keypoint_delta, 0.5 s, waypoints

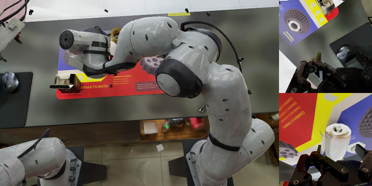R -194 978 558, 20 91 36, -88 1 47, 88. L -512 770 448, 0 100 1, -49 1 -87, 88. Camera 1054, -1 94 33, 100 1 0

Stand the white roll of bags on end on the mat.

R502544506500500502500499502 L500500500500500500500500500
